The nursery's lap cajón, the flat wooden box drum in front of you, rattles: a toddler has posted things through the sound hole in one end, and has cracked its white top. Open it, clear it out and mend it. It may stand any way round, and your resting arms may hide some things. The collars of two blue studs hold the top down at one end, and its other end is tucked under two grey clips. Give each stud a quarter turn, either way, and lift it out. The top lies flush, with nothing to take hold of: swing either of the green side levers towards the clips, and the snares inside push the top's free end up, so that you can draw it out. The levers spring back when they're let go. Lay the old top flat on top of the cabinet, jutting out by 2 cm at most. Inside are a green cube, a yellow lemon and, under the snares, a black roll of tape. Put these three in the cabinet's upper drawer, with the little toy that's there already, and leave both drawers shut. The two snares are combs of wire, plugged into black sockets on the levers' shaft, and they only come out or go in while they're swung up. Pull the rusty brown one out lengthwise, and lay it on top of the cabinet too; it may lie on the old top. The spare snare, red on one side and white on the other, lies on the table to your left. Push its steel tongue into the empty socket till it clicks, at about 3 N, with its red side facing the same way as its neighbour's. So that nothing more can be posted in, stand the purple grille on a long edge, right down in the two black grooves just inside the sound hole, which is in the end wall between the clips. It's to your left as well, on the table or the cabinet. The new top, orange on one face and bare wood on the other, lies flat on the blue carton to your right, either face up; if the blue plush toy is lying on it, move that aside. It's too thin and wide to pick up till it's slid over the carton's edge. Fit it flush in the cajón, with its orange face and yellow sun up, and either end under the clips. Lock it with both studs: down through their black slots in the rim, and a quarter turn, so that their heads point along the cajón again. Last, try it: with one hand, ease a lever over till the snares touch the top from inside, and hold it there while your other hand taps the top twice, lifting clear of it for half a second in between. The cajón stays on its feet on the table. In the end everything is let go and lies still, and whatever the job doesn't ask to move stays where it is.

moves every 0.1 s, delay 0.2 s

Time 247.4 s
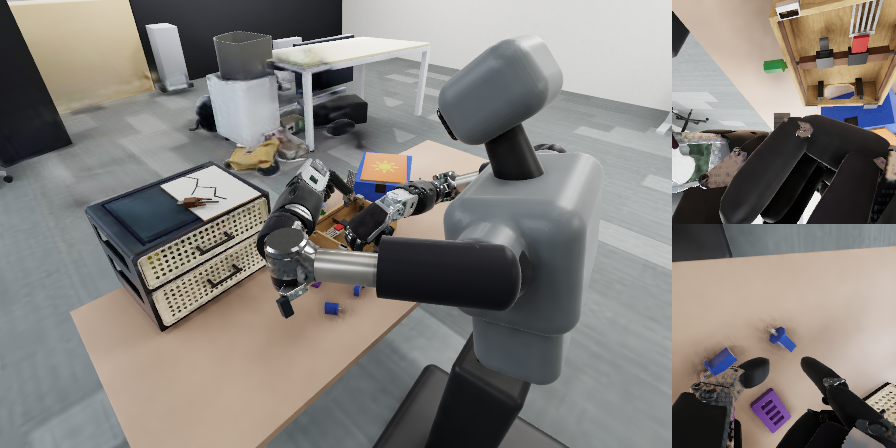C535 R510637397461586466427449455026e578628465 L506614438562574527448512585018e480585347

R495508515492523506500e528533478
R497508518492523504500e528529477
R500509521494523503500e527525477
R502509523495522503500e527521477
R503509523495521502500e525518478
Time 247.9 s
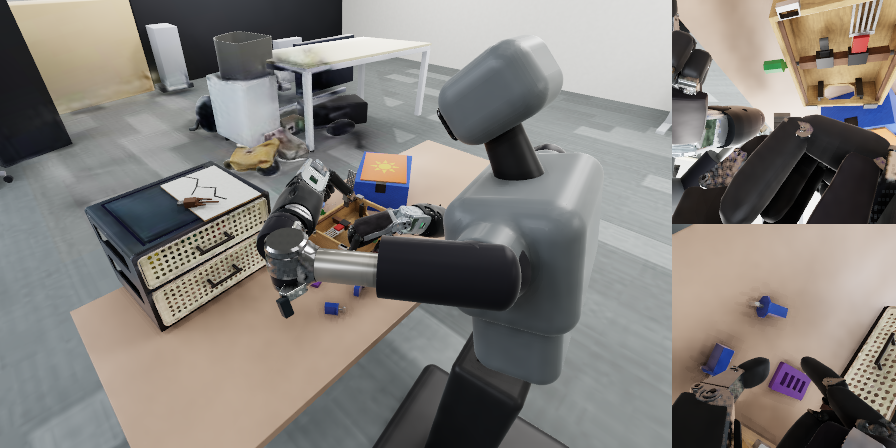C535 R507641405441577477422438492026e590644455 L506614438562574527448512585018e480585347

R504508522496520501500e522514479
R506508520497517501500e520511482
R507508518497514501500e517508485
R506506515498512500500e514506487
R504504511499509500500e509504490
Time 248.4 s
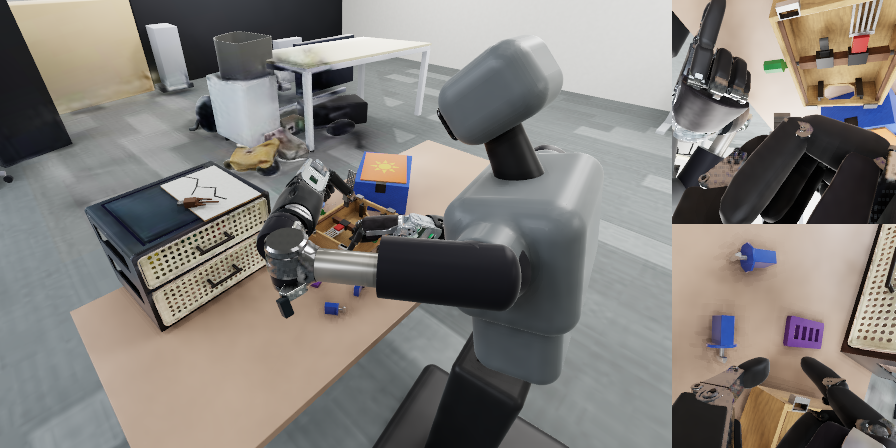C535 R509645417433574497428435525026e602652445 L506614438562574527448512585018e480585347

R503502506499505500500e505502494
R501501502e502501497
hold
hold
hold
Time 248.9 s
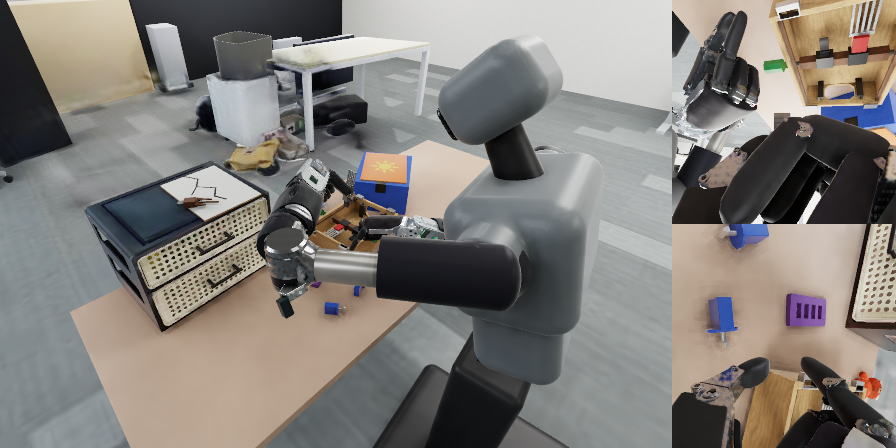C535 R510646420433574502430436531026e606653442 L506614438562574527448512585018e480585347

hold
R503501506500500500471
R505502511500500500471
R506502513500500500495
R506502512
R507502513e511501499
